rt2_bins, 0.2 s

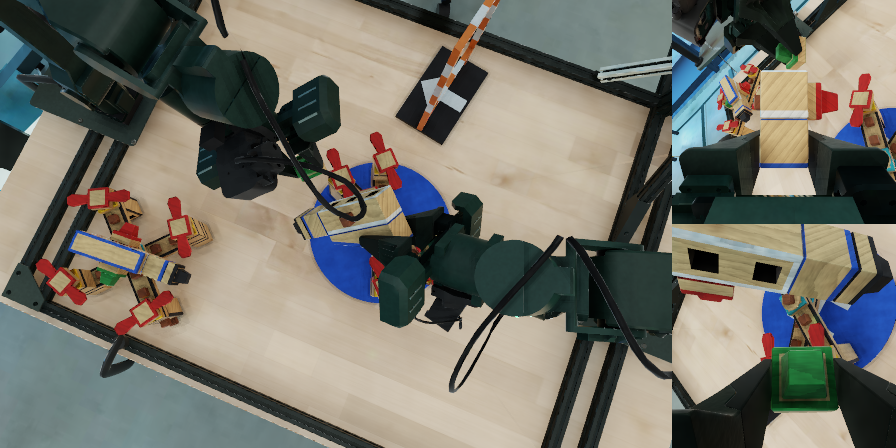R 34 -67 252, 0 61 -80, 50 -69 -52, 31. L 82 45 265, -1 -87 -50, -74 34 -58, 31. Camera 158 31 766, -14 -7 -99, -38 93 -1

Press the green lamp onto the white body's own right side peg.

0 156 135 156 142 147 118 190 128 128 128 128 128 128 189
